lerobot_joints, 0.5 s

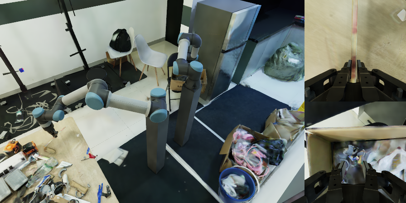R joints -238 -13 69 -155 -90 -1, 526 -833 -73, 9 -14 -99, -83 -55 0, 35. L joints -136 -19 47 -118 -90 113, 516 930 77, -1 -1 -100, -93 -36 1, 10. Camera -627 962 1265, 50 -51 -70, -72 -69 0
{"right_j1.pos": -237.9, "right_j2.pos": -13.4, "right_j3.pos": 69.0, "right_j4.pos": -155.2, "right_j5.pos": -89.6, "right_j6.pos": -1.3, "right_grip.pos": 41, "left_j1.pos": -136.4, "left_j2.pos": -18.5, "left_j3.pos": 47.2, "left_j4.pos": -118.0, "left_j5.pos": -90.1, "left_j6.pos": 112.7, "left_grip.pos": 12}

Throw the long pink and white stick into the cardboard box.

{"right_j1.pos": -237.8, "right_j2.pos": -17.5, "right_j3.pos": 71.4, "right_j4.pos": -153.7, "right_j5.pos": -89.6, "right_j6.pos": -1.3, "right_grip.pos": 41, "left_j1.pos": -136.5, "left_j2.pos": -19.5, "left_j3.pos": 47.8, "left_j4.pos": -118.1, "left_j5.pos": -90.1, "left_j6.pos": 112.6, "left_grip.pos": 0}
